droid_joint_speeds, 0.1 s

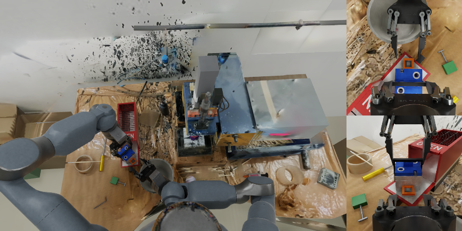R joints -23 67 -58 111 59 -20 48, 389 184 56, 62 59 -52, 68 -73 0, 55. L joints 120 49 -64 -94 -26 -15 57, 435 230 104, -14 -12 -98, -69 72 1, 69. Camera 48 24 1187, 47 -3 -88, -5 -100 1

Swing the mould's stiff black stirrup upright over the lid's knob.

[0.09, -0.18, -0.05, 0.12, -0.18, 0.16, -0.28, 0.47, 0.00, 0.00, 0.00, 0.00, 0.00, 0.00, 0.00, 0.73]
